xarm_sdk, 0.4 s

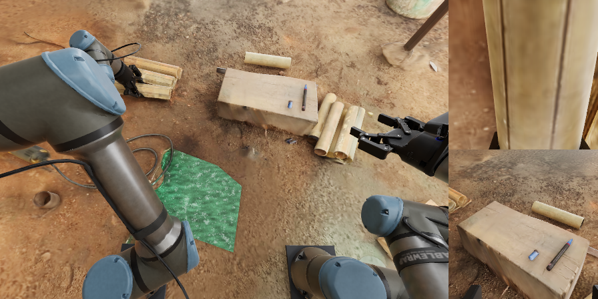R 371 -345 375, 79 38 -48, 43 -90 0, 88. L 722 395 80, 19 -25 -95, 98 -6 21, 55. Camera 91 17 818, 41 0 -91, 1 -100 0
right.set_servo_cartesian([370.7, -344.9, 374.6, -180.0, -61.2, 25.5])
right.set_gripper_position(850)
left.set_servo_cartesian([721.5, 395.1, 80.5, 167.6, 13.3, 83.8])
left.set_gripper_position(538)

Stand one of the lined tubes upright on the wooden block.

right.set_servo_cartesian([370.7, -344.9, 374.8, -179.9, -61.2, 25.5])
left.set_servo_cartesian([717.0, 343.0, 200.9, 157.3, 2.7, 69.1])
left.set_gripper_position(154)
